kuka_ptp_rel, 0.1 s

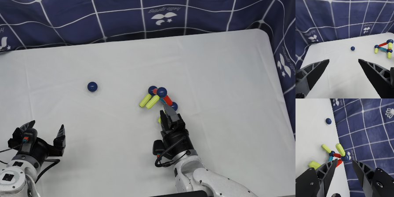R joints -98 -54 40 -116 -49 39 -14, 392 -54 105, 95 24 -18, 24 -21 95, 39. L joints 114 -83 -124 -134 11 49 -56, 360 296 163, 79 -23 -57, -28 -96 0, 80. Camera 19 42 1229, 35 -4 -94, -11 -99 0

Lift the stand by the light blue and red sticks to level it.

R: PTP_REL {A1 -0.63, A2 0.21, A3 1.83, A4 -2.28, A5 3.28, A6 0.59, A7 2.30}
R: GRIP(39.9)
